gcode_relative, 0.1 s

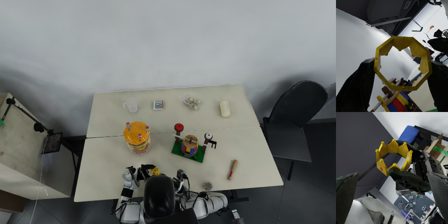R 162 -8 180, 33 66 68, 54 46 -71, 75. L 183 33 216, -10 -85 51, -63 -35 -70, 52. Camera -106 -13 1159, 57 -3 -82, -5 -100 0

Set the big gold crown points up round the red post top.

T1 G91 G1 X0.0 Y0.0 Z0.0 A0.0 B0.0 C0.0 S76.0
T2 G91 G1 X0.0 Y-0.5 Z0.1 A0.0 B0.0 C0.0 S10.2
